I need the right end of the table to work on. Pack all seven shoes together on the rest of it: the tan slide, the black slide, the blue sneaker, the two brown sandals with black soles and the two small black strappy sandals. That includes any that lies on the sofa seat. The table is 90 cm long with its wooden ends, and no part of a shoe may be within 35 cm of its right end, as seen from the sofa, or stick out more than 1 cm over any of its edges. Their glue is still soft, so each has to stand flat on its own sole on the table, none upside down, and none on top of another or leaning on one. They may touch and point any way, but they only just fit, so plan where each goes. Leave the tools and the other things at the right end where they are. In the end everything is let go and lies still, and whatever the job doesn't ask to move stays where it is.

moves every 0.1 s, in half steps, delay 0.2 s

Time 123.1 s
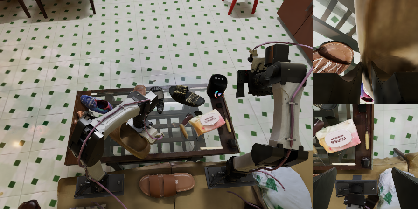C561 R595668356498589546600500505087 L472720337493599485432484428014

L481490515508502508490
L481490513508502506490
L483490513508502506490
L485490511508502506490
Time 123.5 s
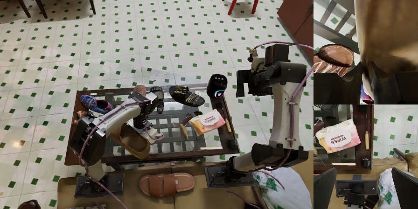C561 R595668356498589546600500505087 L472720337492599485431484429014

L488492509506502504490
L494492506
L496492502
L500492500
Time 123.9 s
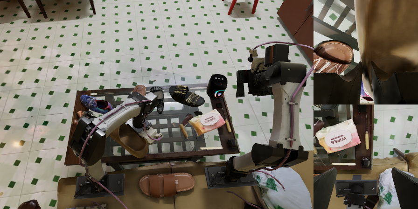C561 R595668356498589546600500505087 L470720339489599487431483429014

L502494500
L502494500
L502496500
hold
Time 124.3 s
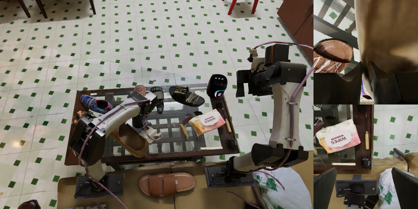C561 R595668356498589546600500505087 L470720339489599488431484429014

hold
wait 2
L498514500
L496530502502498498490
L496548502
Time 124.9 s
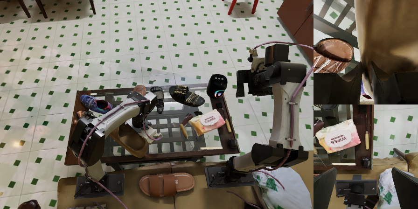C561 R595668356498589546600500505087 L470720339490599488431484429014

L496558500
L498552500
L498546500
L496534498494500504490
